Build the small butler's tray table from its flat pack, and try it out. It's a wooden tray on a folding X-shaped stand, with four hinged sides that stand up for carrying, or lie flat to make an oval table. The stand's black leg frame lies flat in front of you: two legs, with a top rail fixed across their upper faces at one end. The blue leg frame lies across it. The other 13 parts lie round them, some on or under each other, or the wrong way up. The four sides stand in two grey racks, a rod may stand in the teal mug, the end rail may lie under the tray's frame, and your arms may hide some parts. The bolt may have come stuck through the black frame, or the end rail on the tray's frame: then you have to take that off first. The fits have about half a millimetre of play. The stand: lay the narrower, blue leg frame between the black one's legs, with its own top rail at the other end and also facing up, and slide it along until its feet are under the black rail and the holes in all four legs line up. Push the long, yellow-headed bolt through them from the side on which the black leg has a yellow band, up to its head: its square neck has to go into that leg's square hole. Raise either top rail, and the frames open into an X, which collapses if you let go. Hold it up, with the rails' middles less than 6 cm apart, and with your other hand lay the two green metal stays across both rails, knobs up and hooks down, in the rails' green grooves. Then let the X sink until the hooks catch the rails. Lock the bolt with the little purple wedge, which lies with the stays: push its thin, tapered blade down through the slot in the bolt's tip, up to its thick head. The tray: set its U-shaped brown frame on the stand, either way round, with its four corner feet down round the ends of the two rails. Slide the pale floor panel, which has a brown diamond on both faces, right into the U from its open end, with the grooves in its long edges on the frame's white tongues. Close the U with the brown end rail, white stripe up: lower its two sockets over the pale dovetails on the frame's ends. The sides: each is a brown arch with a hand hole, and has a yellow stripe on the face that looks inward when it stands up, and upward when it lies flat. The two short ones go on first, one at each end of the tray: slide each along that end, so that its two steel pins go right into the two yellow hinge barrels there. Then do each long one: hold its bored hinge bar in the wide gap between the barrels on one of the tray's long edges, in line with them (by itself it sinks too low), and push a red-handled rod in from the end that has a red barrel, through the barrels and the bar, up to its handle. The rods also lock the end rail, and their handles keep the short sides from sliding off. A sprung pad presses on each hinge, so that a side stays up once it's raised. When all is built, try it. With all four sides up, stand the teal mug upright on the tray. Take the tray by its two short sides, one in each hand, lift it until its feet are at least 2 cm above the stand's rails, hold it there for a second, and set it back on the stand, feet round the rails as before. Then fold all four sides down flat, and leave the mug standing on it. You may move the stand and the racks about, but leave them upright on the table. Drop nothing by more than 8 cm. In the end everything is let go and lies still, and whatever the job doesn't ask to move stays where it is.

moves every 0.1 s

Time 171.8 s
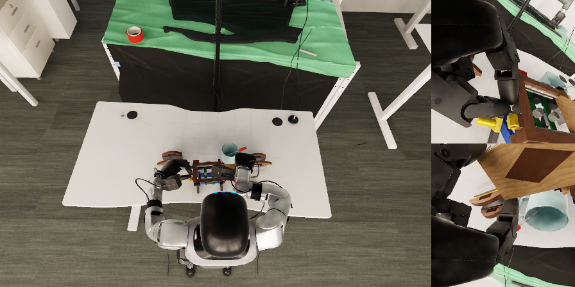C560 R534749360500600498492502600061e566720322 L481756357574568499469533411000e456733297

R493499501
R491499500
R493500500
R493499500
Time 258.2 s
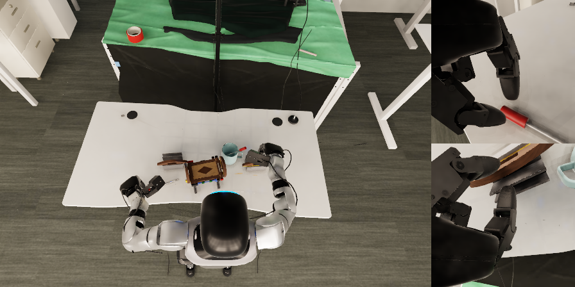C560 R562759378474596493489504599023e573723314 L427776344510599505546500411018e442723286

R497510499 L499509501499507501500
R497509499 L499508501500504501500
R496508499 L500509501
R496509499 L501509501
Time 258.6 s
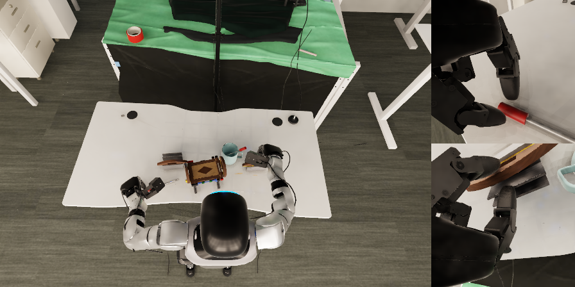C560 R562761378474596493489504599023e572724314 L427778344510599505542500409018e443723287

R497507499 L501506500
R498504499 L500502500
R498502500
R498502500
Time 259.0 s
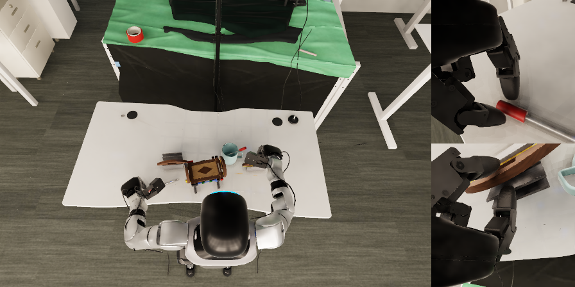C560 R562762377474596493489504599023e571724314 L427779344510599505542500409018e443724288

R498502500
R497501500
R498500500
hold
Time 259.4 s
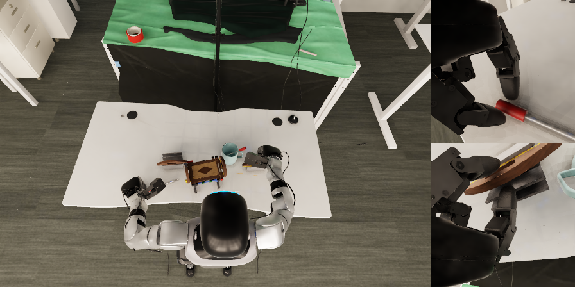C560 R561763377474596492489505599023e571724314 L427779344509599505541500409018e443724288

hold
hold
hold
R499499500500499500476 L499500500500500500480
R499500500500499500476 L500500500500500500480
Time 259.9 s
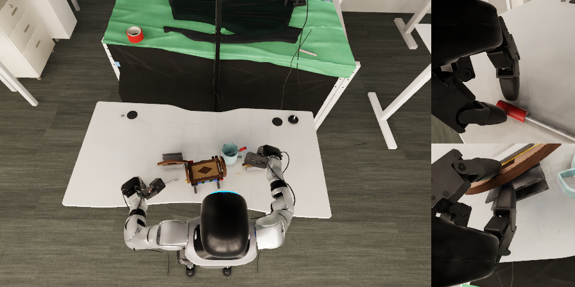C560 R561763377474596492489505599014e571724315 L427779344509599505541500409012e443724288

R499500500500499500484 L500500500500500500487
R500499501500500500494 L500500500500500500493
R500499501500500500494 L500500500500500500493
R500499501500500500494 L500500500500500500493
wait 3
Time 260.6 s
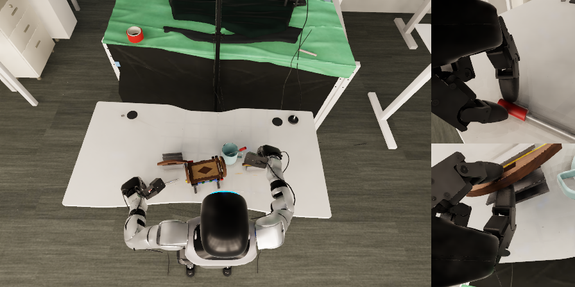C560 R561763377474596492489506599010e571724315 L427779344509599505541500409010e443724288

hold
L500500500500500500514
L500500500500500500514
L500500500500500500511
L500500500500500500507
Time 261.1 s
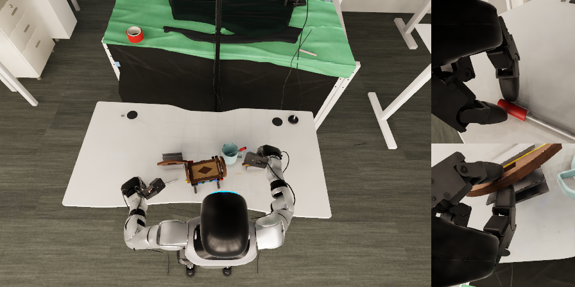C560 R561763377474596492489506599010e571724315 L427779344509599505541500409012e443724288

L500500500500500500506
L500500500500500500505
L500500500500500500505
L500501500500500500505
L500502500500500500505
L500502500500500500505
L501502500500500500505
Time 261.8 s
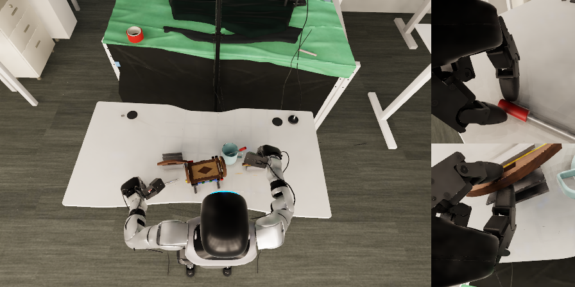C560 R561763377474596492489506599010e571724315 L427780344509600504541500409013e443724288

L502501500500500500505
L501501500500500500505
L501500500500500500505
L501501500500500500505
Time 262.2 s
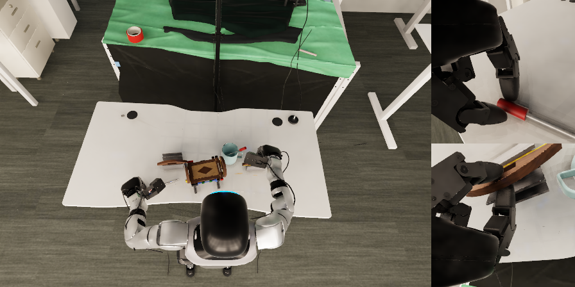C560 R561763377474596492489506599010e571724315 L427780344509600504541500409013e443724288

L500500500500500500505
L500500500500500500484
L500500500500500500484
L500500500500500500490
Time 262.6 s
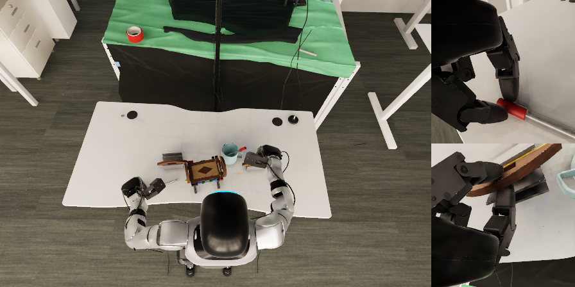C560 R561763377474596492489506599010e571724315 L427780344509600504541500409011e443724288

L500500500500500500492
L500500500500500500492
L500500500500500500492
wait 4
R500495500 L500493500
R500489500 L500486500
R500484500 L500473500
R501483500 L499463500
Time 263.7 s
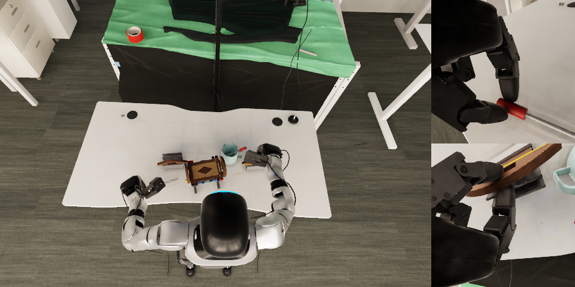C560 R561759378474596492488505599010e572723315 L427774344507600503540500408011e441721286

R501486499 L500464501
R497479498 L502455502
R493471498 L501445502
R488461497500499499494 L500434502
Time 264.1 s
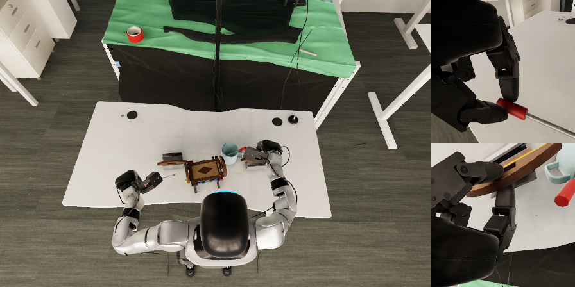C560 R558751378474596493488504599010e573722315 L426758344507600503540500408011e437714283

R484456497 L502432503503499498492
R480454496 L502432502503499499492
R477456495499499499494 L502431502503499499492
R471464494 L504439507509501500492
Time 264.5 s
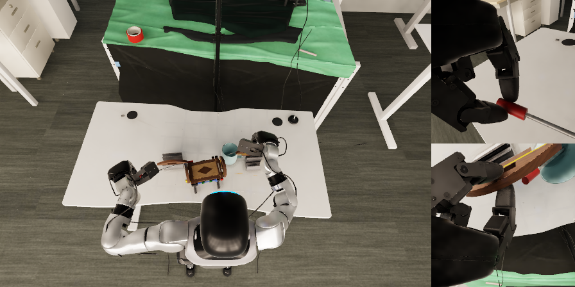C560 R549733378474596494485502599010e572718320 L427736344507600505540502408011e433704281

R465471494498499499494 L506447513515503501492
R461486494498499499494 L507466515518505503492
R461496495498498499494 L505479515517505504492
R468503495 L503488513515504504492
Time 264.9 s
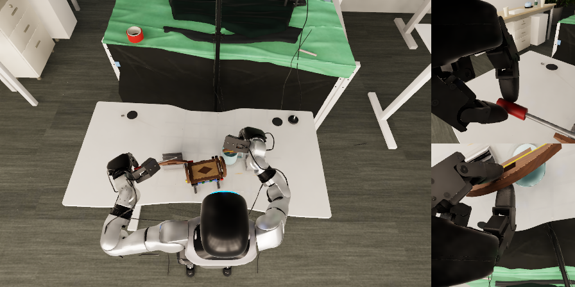C560 R535726376473596493481502598010e565715325 L430727349506598521534518408011e433704281

R469503497499499499494 L502492513515504505492
R467504497499500498494 L504495514517505505492
R468504497499499498494 L504497513515505505492
R470507498500500498494 L504504513515505505492e504512499
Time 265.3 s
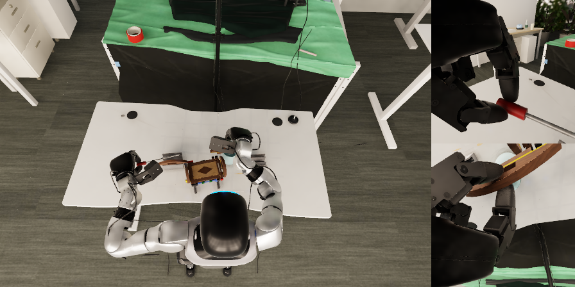C560 R522726375474596492478502598010e557714328 L432726354503592538528535411011e435709280

R468509498500500498494 L504510514516504505492
R470509499500500498494 L504513512514504504492
R473511500500500498494 L503522509510503504492
R475515500500500498494 L501530506506502503492
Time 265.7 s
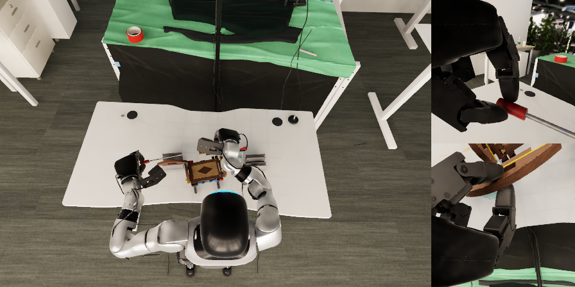C560 R511728375474596492476502597010e548714329 L433733358502586551523549416011e437714280

R475516499 L501536504504502502492
R483512500500500498494 L500526502503501502492
R488513501 L500522501
R489514500500499498494 L499519501
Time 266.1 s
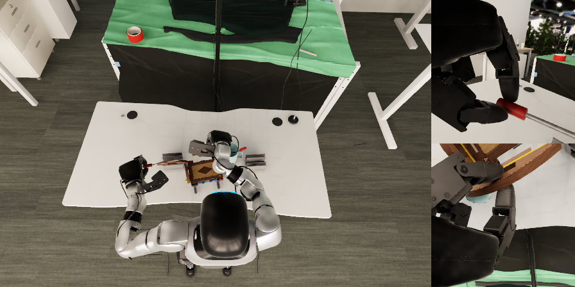C560 R504732375474596493476501597010e542715328 L433743358501585553522552417011e439718281

R488514499 L499519501
R490513498 L499516500
R493513498 L500512500
R494511498 L500509501
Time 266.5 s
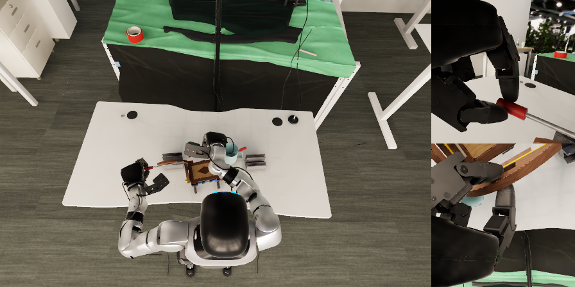C560 R500735375475596493475501597010e538715327 L433749358500585553521552417011e441721281

R495511498499499499494 L500508501
R495510498 L500508501
R495510498 L500508500
R495510498 L500507501
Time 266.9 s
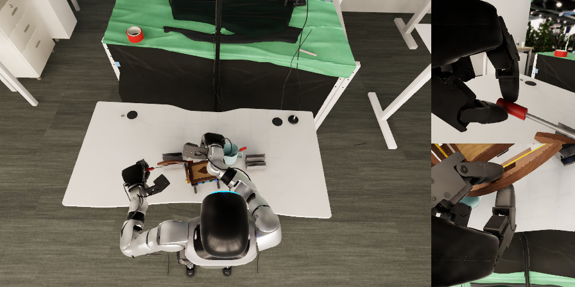C560 R498737375474596493475500597010e537716327 L433752359500585553521552417011e441722282

R497508498 L500504501
R499506498
R500505498
R500505497
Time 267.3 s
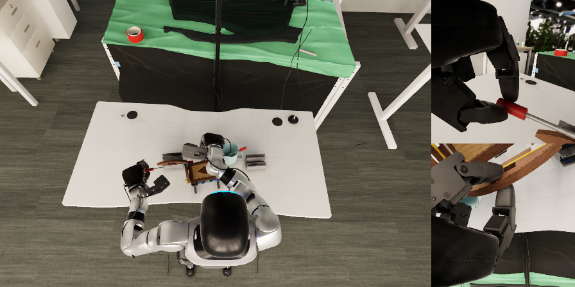C560 R498737375474596493475501597010e536716326 L433753359500585553521552417011e442722282

R500504497
R500504497
R499503498
R500502499
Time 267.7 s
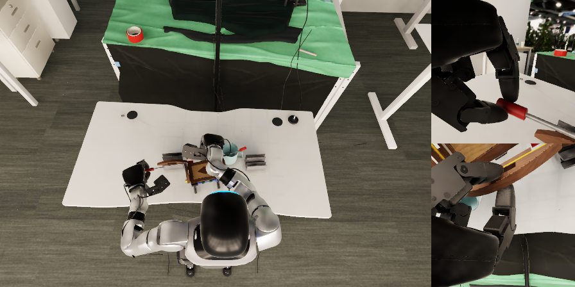C560 R498738375475596492475501597010e536716326 L433753359500585553521552417011e442722282

hold
hold
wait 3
R500503499501500502494 L501499500
R499505498502500503494 L502499500
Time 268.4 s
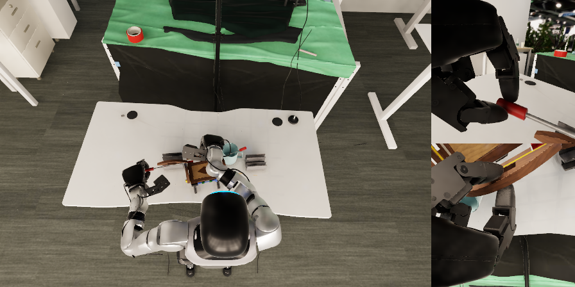C560 R498740374475596491474502597010e536717326 L433752359500584554521553418011e442722282

R498504497503500505494 L502499500
R498501499504500506494 L502501499
R499500499503500505494 L502501499
R501500500502500503494 L502501499
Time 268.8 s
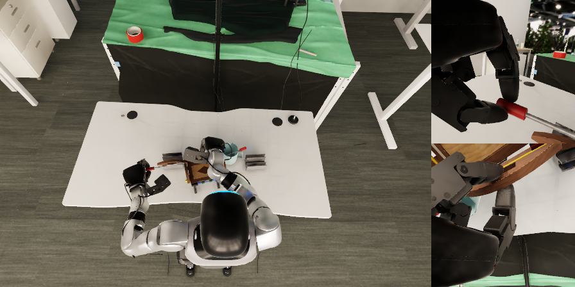C560 R498741373470595495475498597010e538720324 L434752359501584555521553418011e442722282

R502499500 L502502499
R503499501 L502502498
R501500501501500499494 L502502498
R500501500501500497494 L503502498
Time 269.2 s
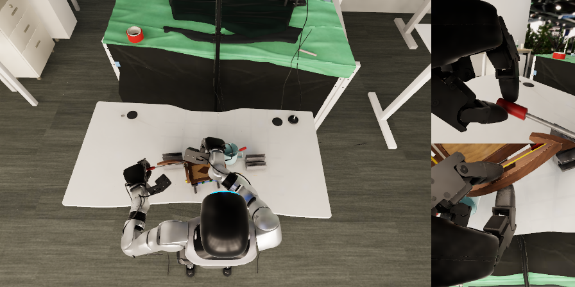C560 R498741373470595495474497597010e538720324 L435751359500584555521554418011e442723282

R500503500501500496494 L502503498
R499503500501500495494 L502503498
R499503500501501495494 L502504498
R499502500501501496494 L502504498
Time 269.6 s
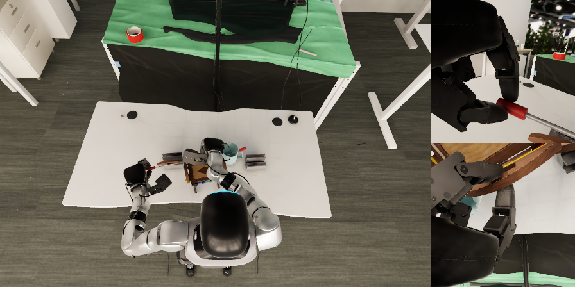C560 R498742373476597496474497597010e537720324 L435751360500583555521554418011e442723282

R499502499 L501504497
R499502498 L501504498
L501503498
L500502499
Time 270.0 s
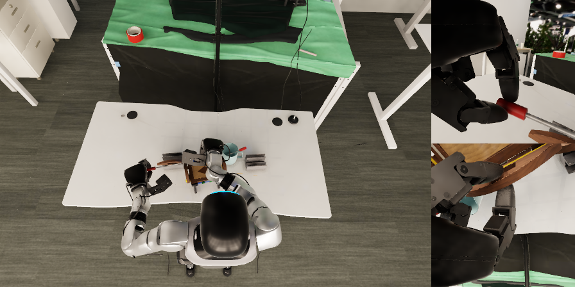C560 R498743373477597497474497597010e537720324 L435751359500584554521553418011e442723282

hold
hold
hold
R500500499500500502494 L500501500
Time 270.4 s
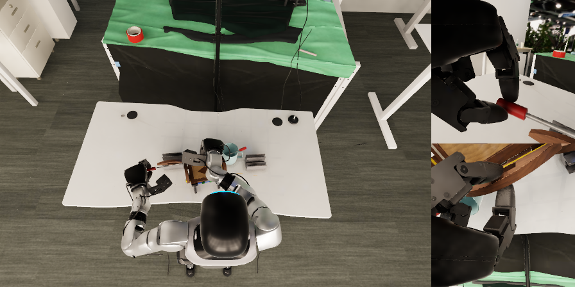C560 R498743373477597497475497597010e537720324 L435752359501584554521553418011e442723282

R501500499499500503494 L501501501500501500492
hold
L501499501
L501498502
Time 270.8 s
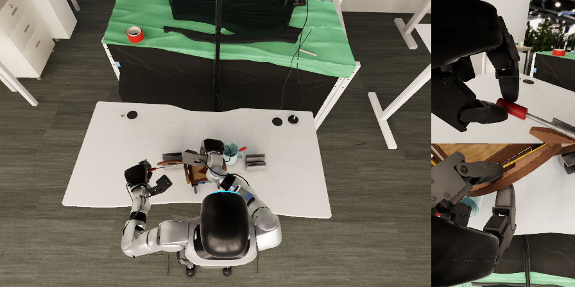C560 R498743372475597497475497597010e537721323 L435752359501585553521552417011e442723282

L501498502
L501498502
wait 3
L500499499
L500499498
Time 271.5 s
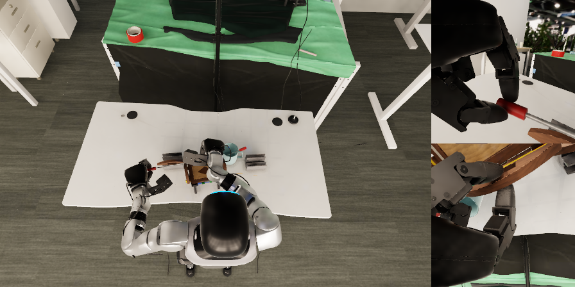C560 R498743372474597496475497597010e537721323 L436752359501584554520553417011e442723282

L500499498
L499499498
L498499499
L498500499
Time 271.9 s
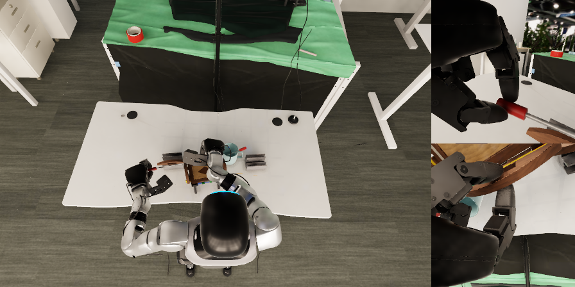C560 R498743372474597496475497597010e537721323 L436752359501584554520553417011e442723282

L498500499
hold
hold
hold
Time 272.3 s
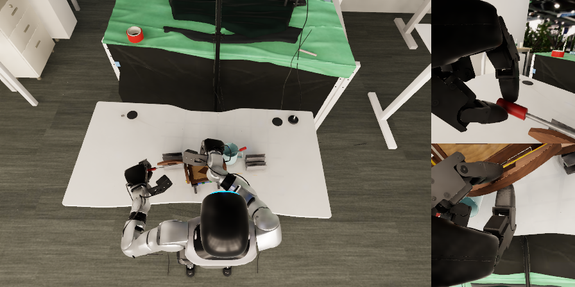C560 R498743372474597496475497597010e537721323 L436752359501584554520553417011e442723282

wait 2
L502500500
L503500501
L505500501
L506501501
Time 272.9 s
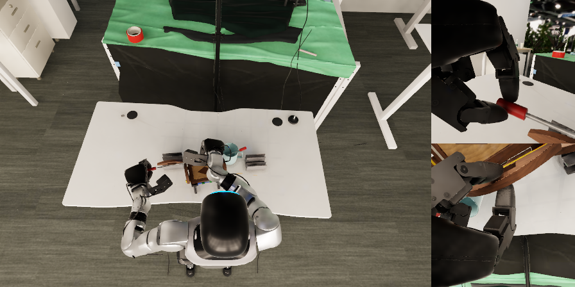C560 R498743372474597496475497597010e537721323 L436751359501584554521553418011e442723282

L508501501
L508502501
L510501502
L511501503
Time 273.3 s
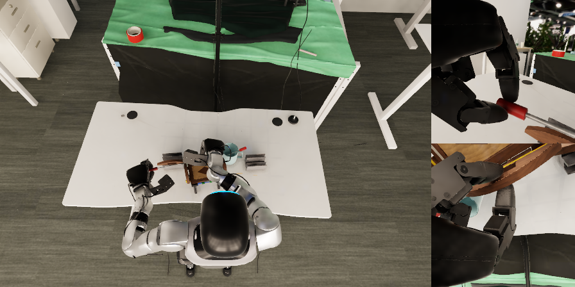C560 R498743372475597496475497597010e537721323 L438752359501584554521552417011e443723282

L512500503
L512500504
L512500504
L512500504
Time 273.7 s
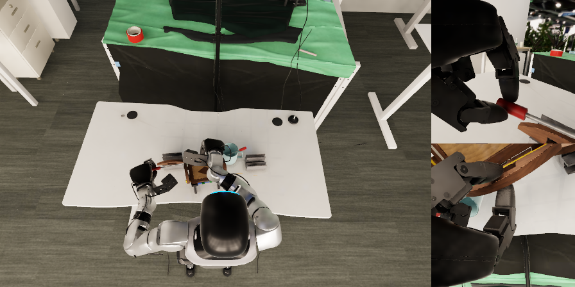C560 R498743372475597496475497597010e537721323 L441752360501584554521552417011e443724283

L511500503
L511500503
L512500503
L512500503
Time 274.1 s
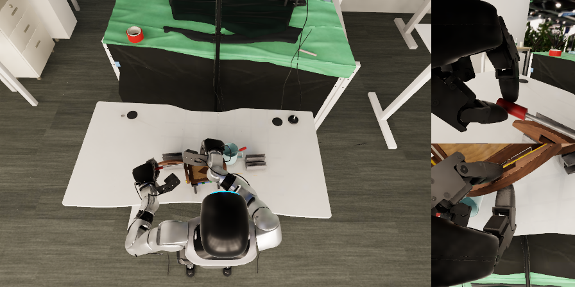C560 R498743372475597496475497597010e537721323 L444752360501584554521552417011e444725283

L511500503
L511500503
L512499503
L512499503
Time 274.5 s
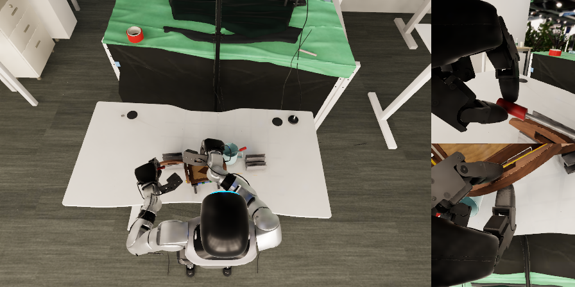C560 R498743372475597496475497597010e537721324 L445752361500585553522552417011e445726284

L513499503
L514500504
L513500504
L513500503
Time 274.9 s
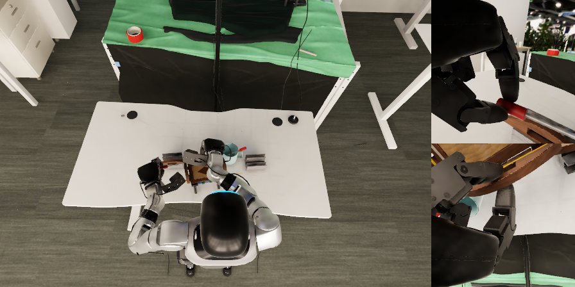C560 R498743372475597496475497597010e537721324 L448752361501584554522552417011e446727285

L512499503
L512499503
L513499503
L514499503
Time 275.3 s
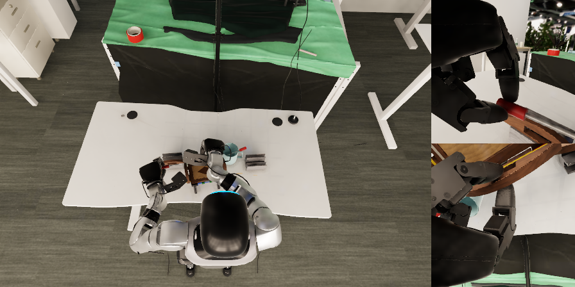C560 R498743373475597496475497597010e537721324 L450752362499585553522552418011e447728286

L515499504
L517499504501503499492
L500500500500500500492
L500500500
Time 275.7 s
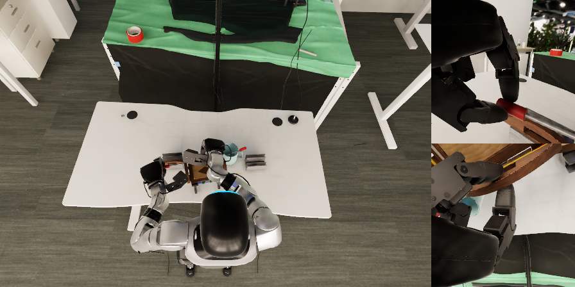C560 R498743373475597496475497597010e537721324 L450752362497585553523552418011e447728286

hold
L502501501
L502500501
L502500501
L505500501
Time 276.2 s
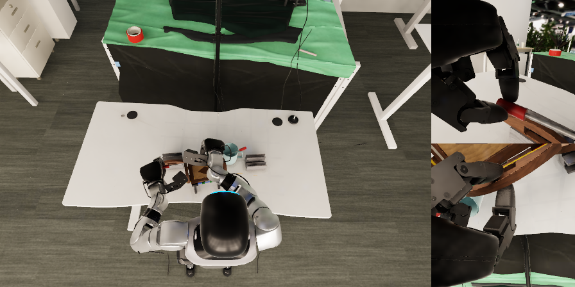C560 R498743373475597496475497597010e537721324 L450752362498585553523552418011e447728286

L508500502
L509500502
L511499503
L513499503
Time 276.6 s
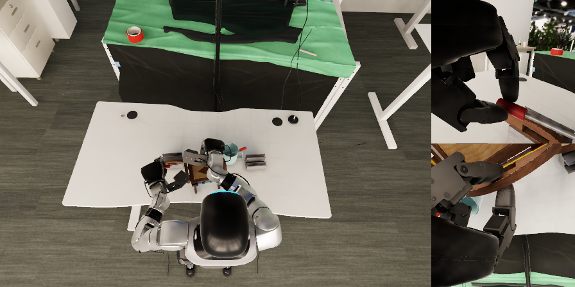C560 R498743373475597496475497597010e537721324 L451752362497585553524551418011e448729287

L513499503
L513499502
L515499503
L515499503
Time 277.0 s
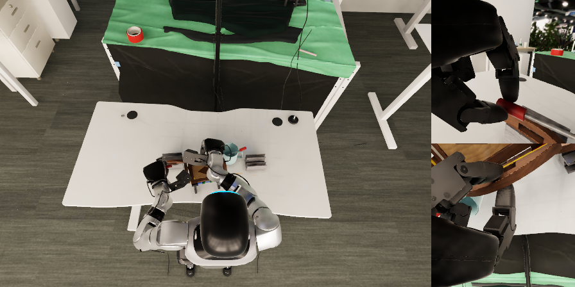C560 R498743373475597496475497597010e537721324 L453752363497585553525552418011e449730288

L517499503
L514499502
L513499502
L515499503
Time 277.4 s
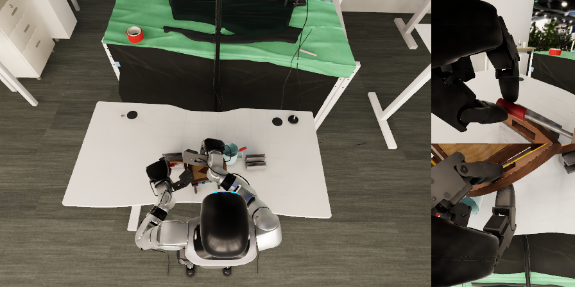C560 R498743373475597496475497597010e537721324 L456752363497585553525552418011e450730289

L516499503
L515499502
L512499502
L513499502
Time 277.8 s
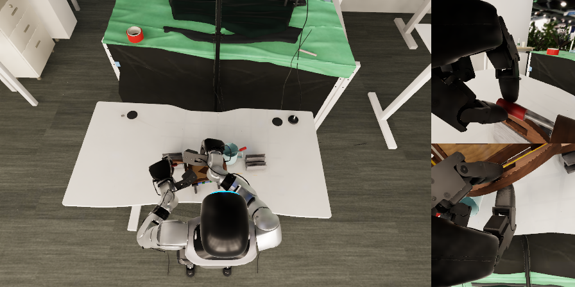C560 R498743373475597496475497597010e537721324 L459752364497585553524552418011e451731290

L514499502
L513499502
L514499502
L513499502
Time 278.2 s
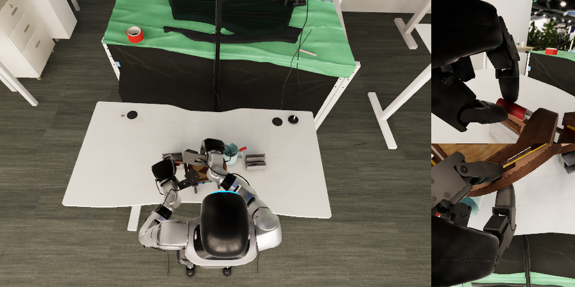C560 R498743373475597496475497597010e537721324 L461752365497585553524552418011e453732292

L513499502
L514499502
L511499502
L511499502
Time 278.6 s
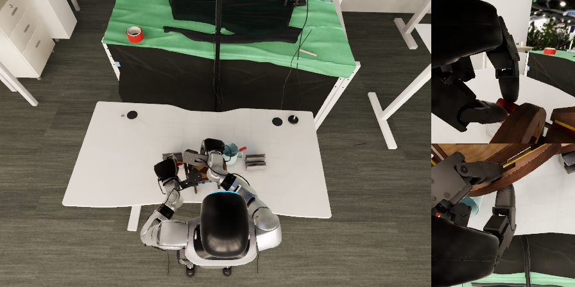C560 R498743373475597496475497597010e537721324 L463752365498585553524552418011e454732293

L512499502
L513499502
L513499502
L512499502
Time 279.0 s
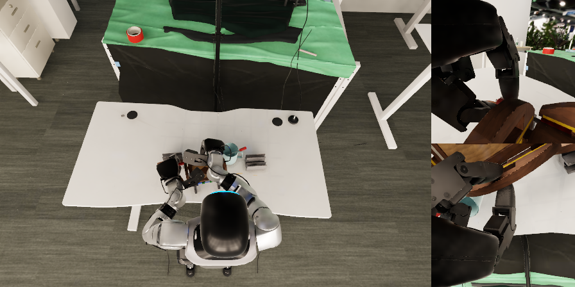C560 R498743373475597496475497597010e537721324 L466752366498585553524551418011e455733294

L512499502
L512499502
L511499502
L512499502
